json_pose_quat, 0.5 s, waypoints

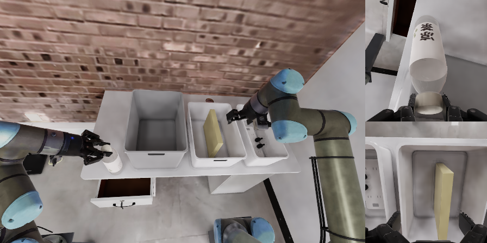R 406 -365 295, 25 0 -97, 1 100 0, 87. L 322 188 220, 22 -67 -71, 95 31 0, 40. Camera 0 -4 850, 58 -16 -80, -9 -99 13
{"right": {"position": [0.406, -0.365, 0.295], "rotation": [0.127, 0.003, 0.992, 0.002], "gripper": 0.087}, "left": {"position": [0.322, 0.188, 0.220], "rotation": [0.310, 0.542, 0.749, -0.222], "gripper": 0.040}}

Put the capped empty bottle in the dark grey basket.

{"right": {"position": [0.407, -0.365, 0.295]}, "left": {"position": [0.310, 0.190, 0.394], "rotation": [0.313, 0.536, 0.753, -0.218], "gripper": 0.000}}
